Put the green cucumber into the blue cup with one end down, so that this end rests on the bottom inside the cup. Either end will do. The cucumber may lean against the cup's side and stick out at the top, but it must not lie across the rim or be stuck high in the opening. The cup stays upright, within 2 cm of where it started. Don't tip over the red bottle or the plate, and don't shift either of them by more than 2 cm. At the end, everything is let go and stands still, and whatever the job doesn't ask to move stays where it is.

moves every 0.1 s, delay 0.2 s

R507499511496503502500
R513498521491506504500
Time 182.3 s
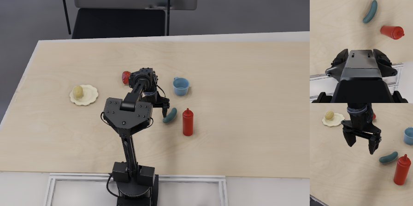C549 R502760462514599500401514507056

R518503528487508506496
R520510528485510508500
R515511520488508506500
R515515519488508506500
R516516523486509507500
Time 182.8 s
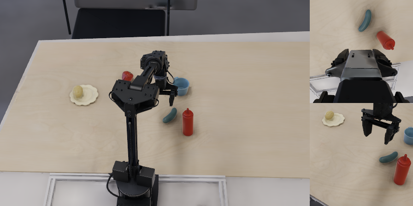C549 R508760474505598482402508516053

R513515518489507505500
R512521515489507505495
R511521516488508506495
R511521516489508506500
R508522509491507504500
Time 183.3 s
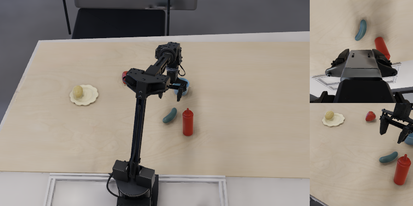C549 R514765484494593465403503524049

R505521505494505503500
R502518503495504503500
R502514502495504502500
R501511501496503501500
R501509501497503501500
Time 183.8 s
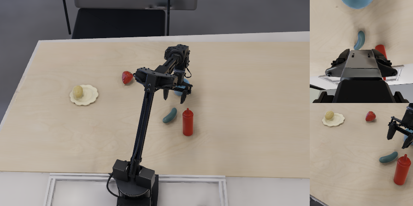C549 R517773487487589456404501530049

R501509502497503501500
R502509502497503501500
R501509501497503501500
R501507501498503501500
R500504500498503501500
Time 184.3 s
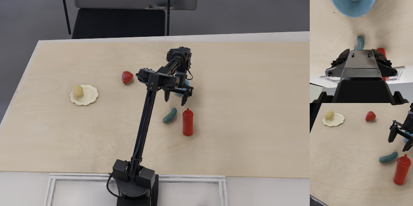C549 R518776488486588454405501531049

hold
hold
hold
hold
hold
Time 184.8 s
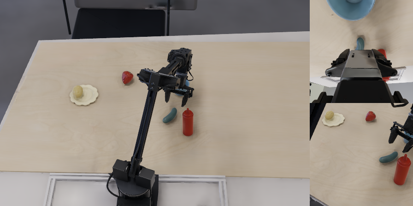C549 R518777489484587453405500532049

hold
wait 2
R498507499500498500500
R497513497500497500500
R497512497
R496512496
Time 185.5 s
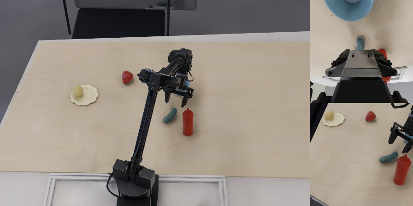C549 R518779489484587453406500534049

R496512497499497499500
R497511497499497499500
R497510497499497500500
R497510497
R497510497
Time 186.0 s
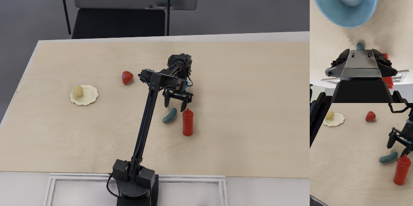C549 R518783488483586452406500534049

R497510497
R497508497
R497506498500498499460
R497504498500498499460
R497502499500497500475
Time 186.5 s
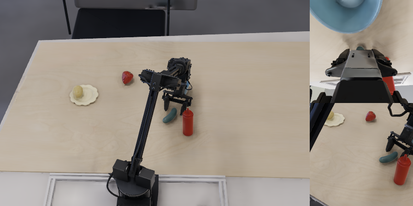C549 R517786487483586452406500534034

R497501499500497500490
R497502499500498500491
R497502499500498500491
R498501499500498499491
R498502499
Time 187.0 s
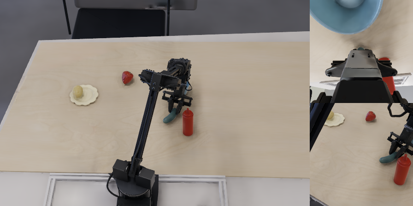C549 R517787487484587453406501534018

hold
hold
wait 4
R500489501503502498490
R501477503506504495490
R503469507510507492490
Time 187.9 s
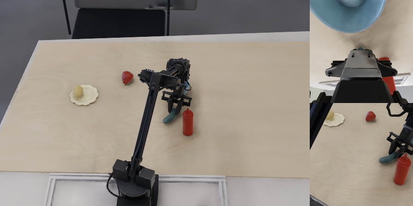C549 R517787486485587453405501532018

R506465511515509488490
R508466512516510487490
R507468513516510487490
R507471514516510487490
R507472514516510488490
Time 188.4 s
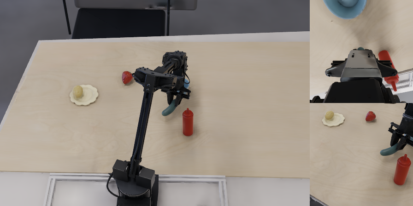C549 R517777489494595470411508545018

R508474515515509488490
R508476516515509487490
R508479516516510488490
R507481516516510488490
R508482516515509488490
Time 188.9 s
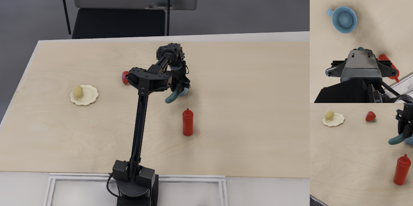C549 R520769496512599494422513562018

R508482517515509488490
R508484517515510488490
R507486518515510489490
R507489517513508490490
R507491514511507491490
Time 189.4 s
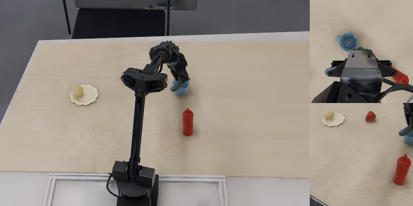C549 R523765504533593515437510577018

R506493512510506492490
R504495507505504496490
R503498505503503497490
R505498506505504497490
R506498508506504496490
